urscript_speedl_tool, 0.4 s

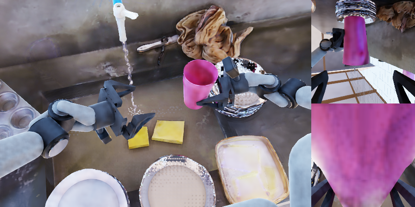R 121 655 419, -97 20 -12, -12 0 99, 69. L -37 581 343, 79 35 51, -55 0 84, 89. Camera 906, 0 86 50, 100 0 0

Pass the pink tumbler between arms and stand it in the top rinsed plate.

speedl(in_tool([-0.013, 0.027, -0.054, -0.16, -0.01, 0.03]), a=5) # right
rq_move(82) # right
speedl(in_tool([0.004, -0.008, 0.000, 0.00, 0.00, 0.00]), a=5) # left
rq_move(0) # left
